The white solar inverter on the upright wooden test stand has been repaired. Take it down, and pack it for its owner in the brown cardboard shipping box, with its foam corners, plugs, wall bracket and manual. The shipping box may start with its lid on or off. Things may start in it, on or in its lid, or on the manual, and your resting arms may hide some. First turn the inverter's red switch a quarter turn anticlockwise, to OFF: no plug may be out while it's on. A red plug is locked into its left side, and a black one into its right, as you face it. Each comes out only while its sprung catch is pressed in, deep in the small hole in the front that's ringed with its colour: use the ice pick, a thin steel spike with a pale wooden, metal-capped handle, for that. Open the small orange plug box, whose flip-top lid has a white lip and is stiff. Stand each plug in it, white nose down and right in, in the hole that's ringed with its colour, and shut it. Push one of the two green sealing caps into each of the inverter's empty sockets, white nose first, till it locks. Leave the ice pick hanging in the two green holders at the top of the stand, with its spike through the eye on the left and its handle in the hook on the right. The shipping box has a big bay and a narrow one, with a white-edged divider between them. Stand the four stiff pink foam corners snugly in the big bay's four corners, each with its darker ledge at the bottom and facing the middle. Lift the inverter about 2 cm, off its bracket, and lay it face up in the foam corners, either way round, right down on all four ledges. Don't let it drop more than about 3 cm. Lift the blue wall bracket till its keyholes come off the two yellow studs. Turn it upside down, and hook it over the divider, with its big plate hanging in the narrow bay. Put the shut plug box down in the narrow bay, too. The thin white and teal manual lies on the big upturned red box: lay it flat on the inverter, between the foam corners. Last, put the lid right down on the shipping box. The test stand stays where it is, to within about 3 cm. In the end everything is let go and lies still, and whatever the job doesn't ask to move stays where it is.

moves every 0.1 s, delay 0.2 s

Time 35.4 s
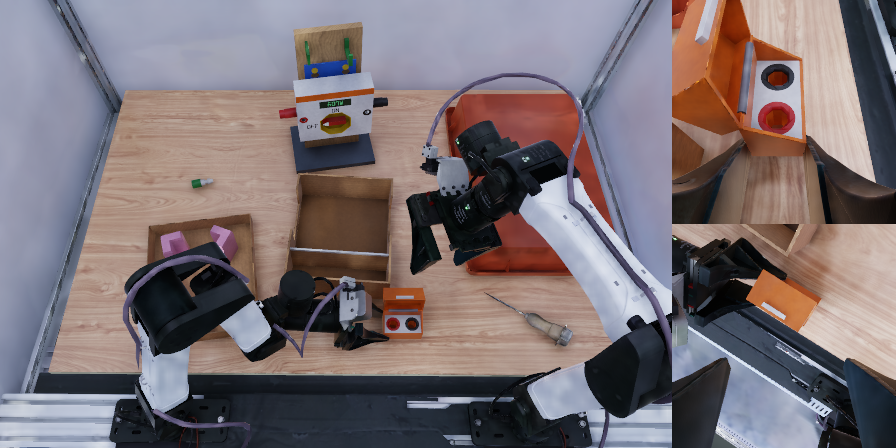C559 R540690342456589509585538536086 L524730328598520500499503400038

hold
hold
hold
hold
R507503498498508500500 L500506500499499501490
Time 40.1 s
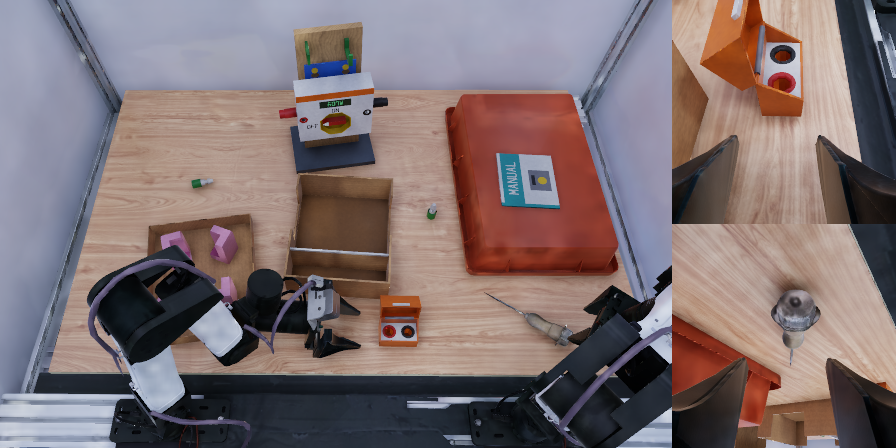C559 R607721325492599510441504420059 L512729328598521501501500400057

R499521494496503502500
R498521493496502502500
R497519493496502502500
R497516493496502502500
R497513493496502501500
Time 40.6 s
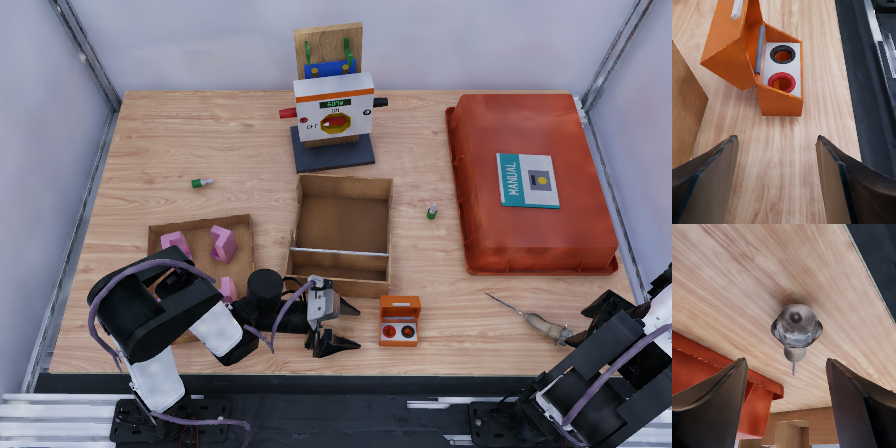C559 R608725325492599510439504421059 L512729328598521501501500400057

R497511493496502501500
R496511492495502502500
R495511491495501502500
R495510492496501502500
R497506495497500501500
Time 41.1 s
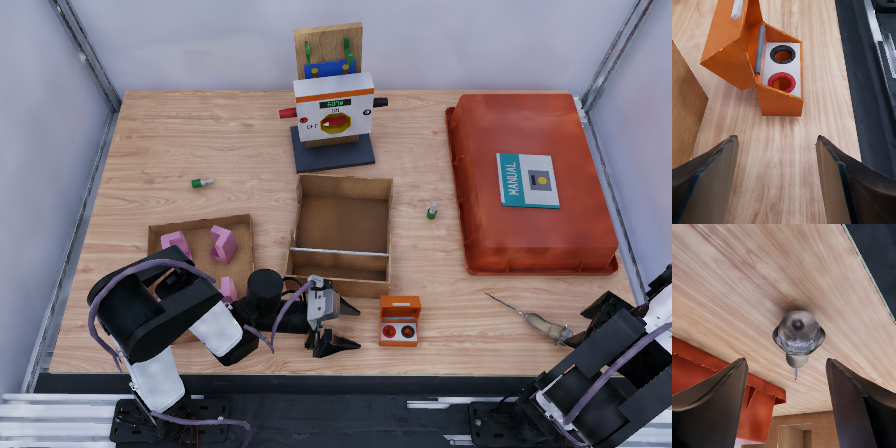C559 R608727324492599509438502421059 L512729328598521501501500400057

R500502498
hold
hold
hold
hold
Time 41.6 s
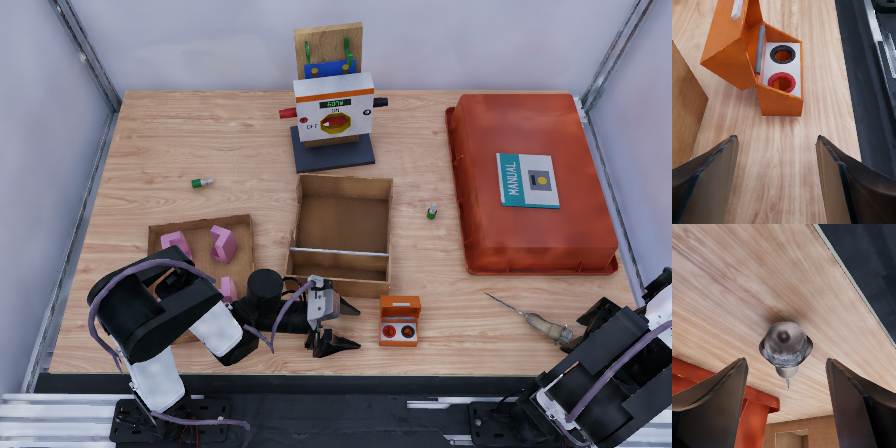C559 R607729323491599506438499422059 L512729328598521501501500400057

R500506502
R499511502
R498515502
R498513501499500500500
R499511502
R500510502
R499511501
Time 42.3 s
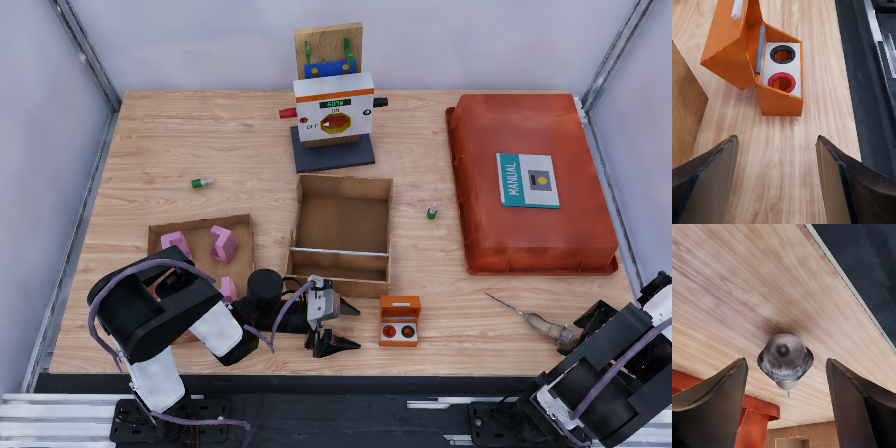C559 R607732323492599506438499422059 L512729328598521501501500400057

R498511500500499499500
R498511501
R498510501
R499507500
R499504500
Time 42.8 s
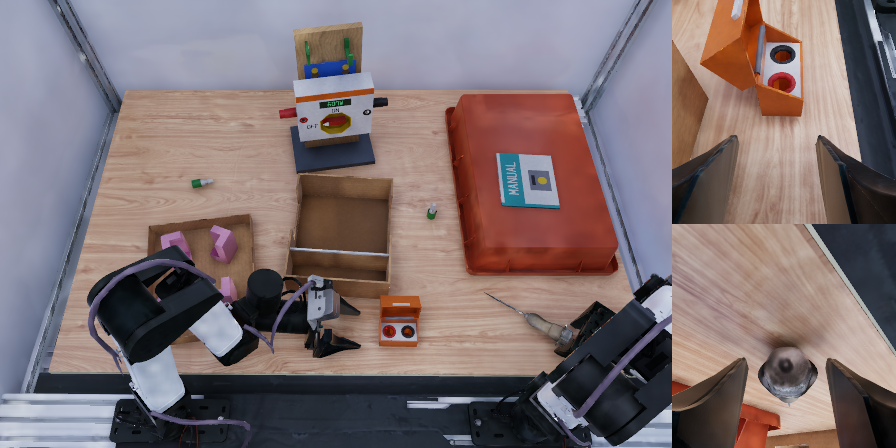C559 R607736324493600506438500421059 L512729328598521501501500400057

R499502500
R499502499
R498502499
R498502499
R498502499
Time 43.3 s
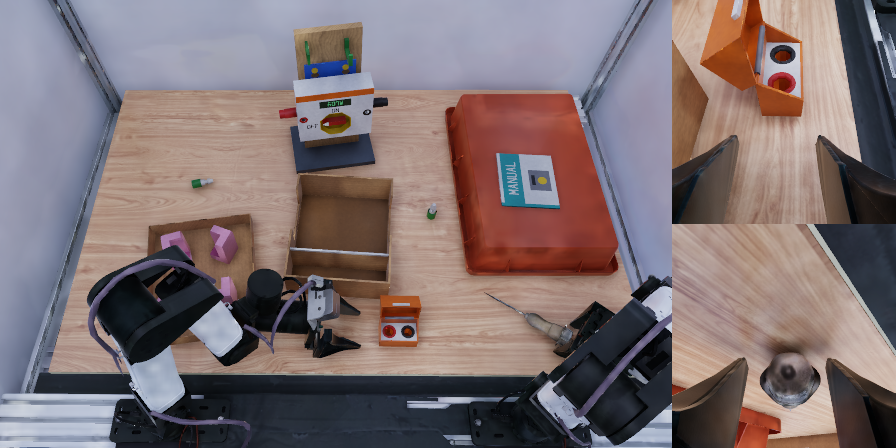C559 R607737324493600506438501421059 L512729328598521501501500400057

hold
hold
hold
hold
R500500500499500500460
R500500500499500500460
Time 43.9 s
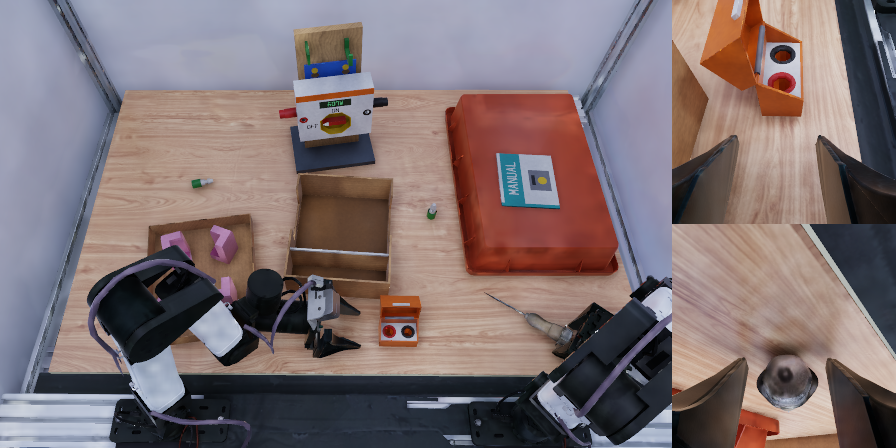C559 R607737324493600506439500421059 L512729328598521501501500400057

R500500500500500500460
R500499501501500500478
R500498501501500500484
hold
hold
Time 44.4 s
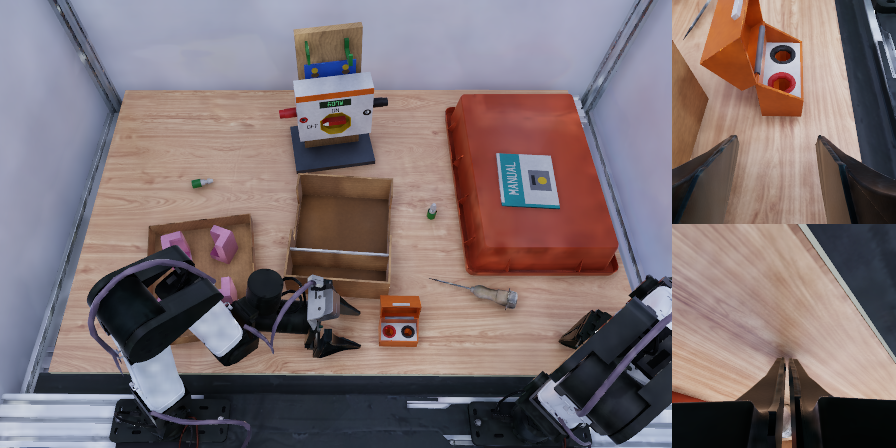C559 R607737323493600505439499421000 L512729328598521501501500400057

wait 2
R500488501
R500478501
R501468502
R502461502
R500470501
R497482498
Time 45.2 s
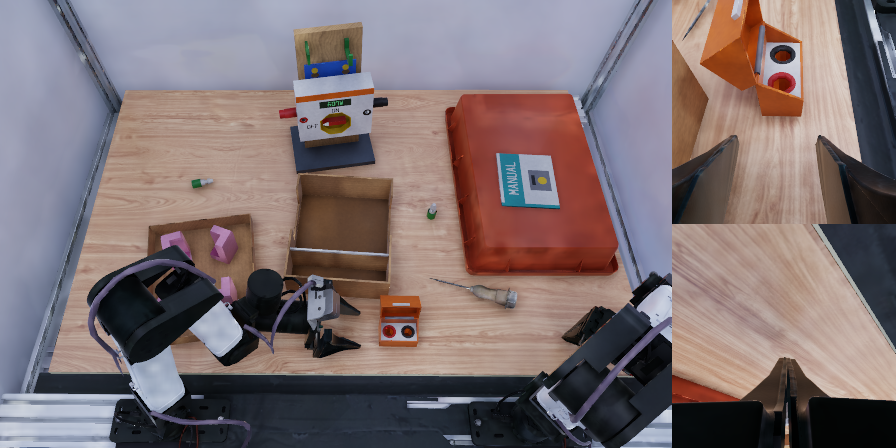C559 R608731324495600507439503421000 L512729328598521501501500400057

R495492497498500503500
R497495498
R499495500
R501495501
R501495502
